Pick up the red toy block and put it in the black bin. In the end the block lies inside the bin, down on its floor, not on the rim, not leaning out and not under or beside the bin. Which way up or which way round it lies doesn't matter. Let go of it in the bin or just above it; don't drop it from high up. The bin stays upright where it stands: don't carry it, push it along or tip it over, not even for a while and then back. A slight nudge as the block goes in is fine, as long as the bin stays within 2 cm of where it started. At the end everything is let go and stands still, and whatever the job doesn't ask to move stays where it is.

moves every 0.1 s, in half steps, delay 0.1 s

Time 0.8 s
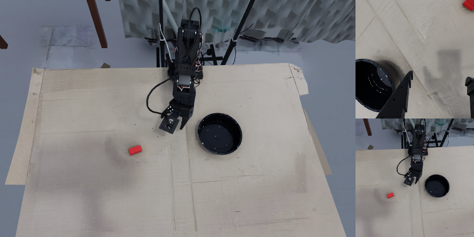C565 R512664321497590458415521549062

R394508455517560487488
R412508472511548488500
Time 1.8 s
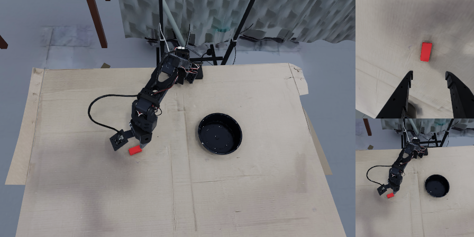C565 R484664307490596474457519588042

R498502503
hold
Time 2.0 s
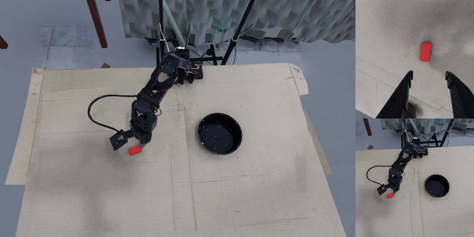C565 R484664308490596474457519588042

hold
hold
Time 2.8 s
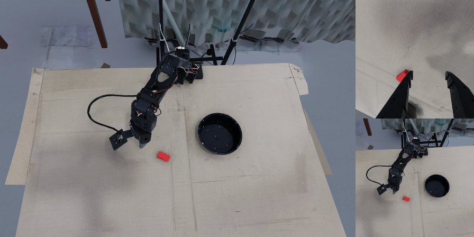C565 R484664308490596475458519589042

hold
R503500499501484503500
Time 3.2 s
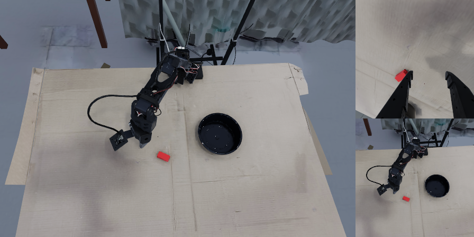C565 R484664308491596475453518587042

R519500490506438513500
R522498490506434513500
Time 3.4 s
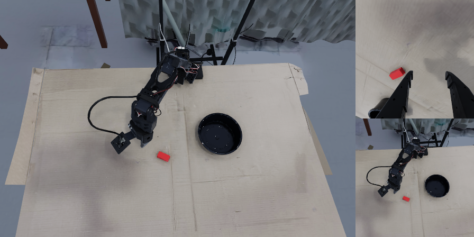C565 R484665308491597477438513577042

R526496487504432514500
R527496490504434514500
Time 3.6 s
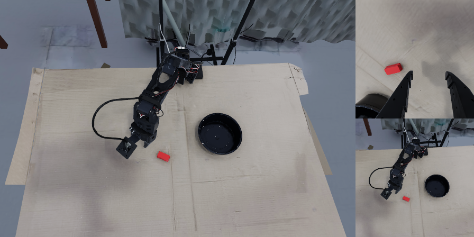C565 R485665308492597477425509565042

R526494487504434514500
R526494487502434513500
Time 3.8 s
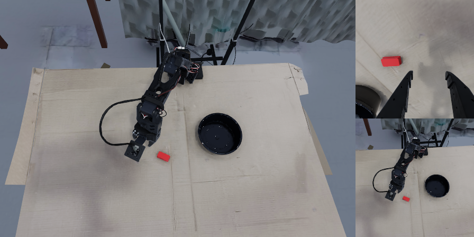C565 R488665308494598479412504546042

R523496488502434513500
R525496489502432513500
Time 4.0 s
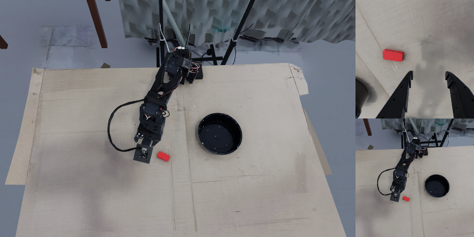C565 R490665307495598480402498519042

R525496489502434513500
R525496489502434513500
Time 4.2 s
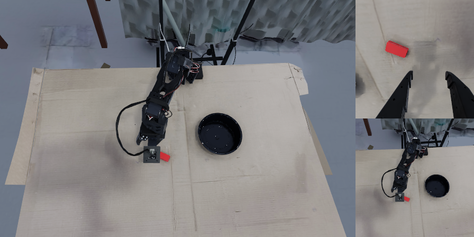C565 R492665307495598481400494495042

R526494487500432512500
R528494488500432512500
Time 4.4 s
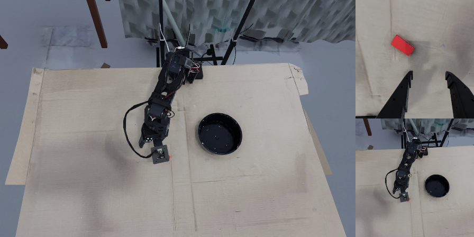C565 R494665306496598481405491471042

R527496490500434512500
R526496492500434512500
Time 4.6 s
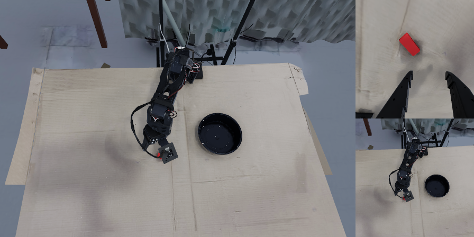C565 R496665305497598482415488449042

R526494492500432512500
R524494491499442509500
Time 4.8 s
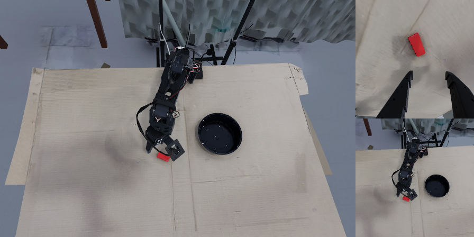C565 R498665305497598483430486430042

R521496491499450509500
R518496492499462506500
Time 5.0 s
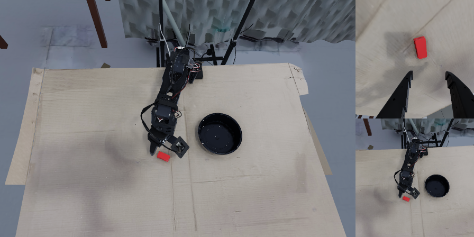C565 R499665305498598482444484418042

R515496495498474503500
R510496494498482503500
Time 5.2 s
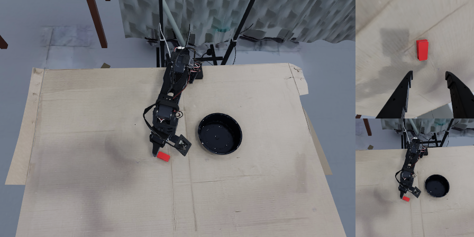C565 R500665304498598482453483413042

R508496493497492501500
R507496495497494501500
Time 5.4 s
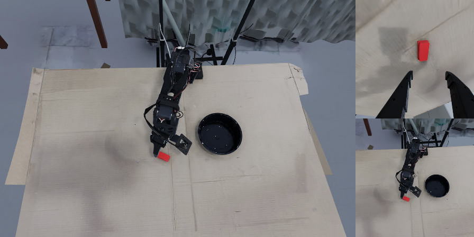C565 R500665305498598483456483412042

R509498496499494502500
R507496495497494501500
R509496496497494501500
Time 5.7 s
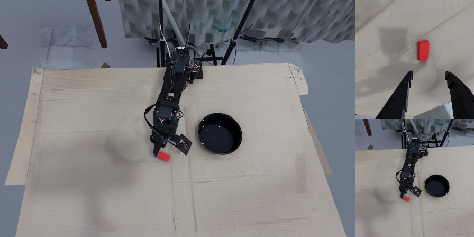C565 R501665304498598483457483411042

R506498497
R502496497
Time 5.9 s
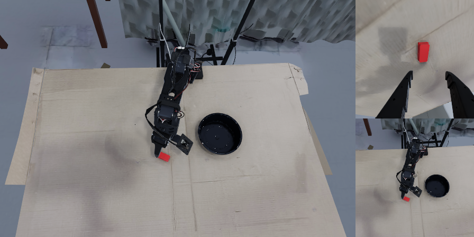C565 R501665304498598482458483411042

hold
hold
